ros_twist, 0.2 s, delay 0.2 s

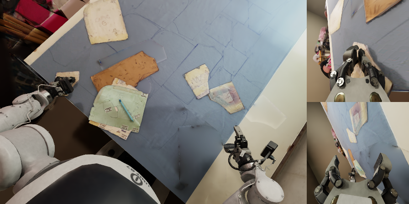R 458 -211 132, 59 56 -59, -42 -41 -81, 110. L 194 566 15, 87 8 -48, -31 -67 -68, 0. Camera 216 22 882, 18 15 -97, 64 -77 0

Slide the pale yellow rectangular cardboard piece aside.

right_twist: {linear: {x: 0.000, y: 0.000, z: 0.000}, angular: {x: 0.00, y: 0.00, z: 0.00}}
right_gripper: {position: 0.110}
left_twist: {linear: {x: -0.048, y: -0.001, z: 0.058}, angular: {x: 0.00, y: 0.02, z: 0.00}}
left_gripper: {position: 0.000}
